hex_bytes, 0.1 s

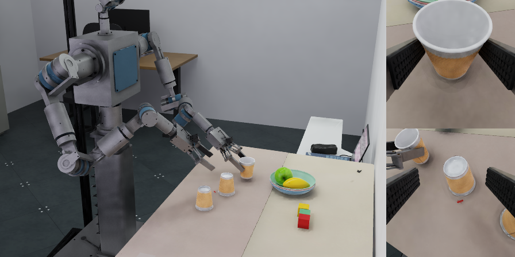R 74 760 1691, 70 68 22, 6 25 -97, 76. L 230 847 1837, 69 59 -43, -53 1 -85, 63. Camera 906, 0 34 94, 100 0 0

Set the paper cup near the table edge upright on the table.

7EC80E8677BF7F47282B47D1804813800800800573
